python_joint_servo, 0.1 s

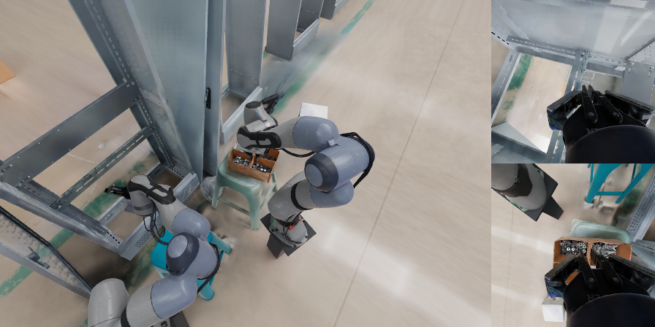R joints 7 -30 -15 -159 -7 122 50, 316 -418 179, -13 5 -99, 78 62 -7, 23. L joints 74 -72 -104 -134 31 157 -46, 581 281 169, 67 72 -18, -4 28 96, 11. Camera -227 20 1208, 44 -31 -84, -58 -82 0
right.servo_j([0.126, -0.518, -0.264, -2.769, -0.114, 2.132, 0.875])
right.gripper.move(0.023)
left.servo_j([1.299, -1.254, -1.806, -2.335, 0.547, 2.733, -0.802])
left.gripper.move(0.011)

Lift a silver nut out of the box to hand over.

right.servo_j([0.048, -0.640, -0.264, -2.887, -0.243, 2.240, 0.844])
left.servo_j([1.419, -1.277, -1.845, -2.242, 0.538, 2.664, -0.763])
left.gripper.move(0.000)
